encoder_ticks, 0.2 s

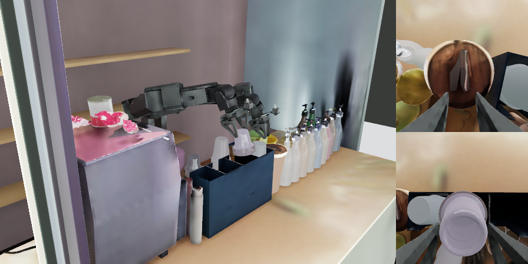R joints -111 18 97 -55 -106 -36 72, 770 -142 349, 46 10 -88, 3 -99 -10, 62. L joints 101 -8 -90 63 83 69 -78, 743 74 272, 46 11 -88, 26 -97 1, 35. Torso joints 13. Base. Camera 1596 -1177 829, -68 65 -34, 69 72 0
780,2257,3155,1422,841,1642,2872,62,3192,1953,1025,2767,2995,2837,1157,35,13,0,0,2048

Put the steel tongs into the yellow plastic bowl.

796,2269,3155,1408,841,1638,2859,58,3192,1953,1025,2767,2995,2837,1157,36,13,0,0,2048
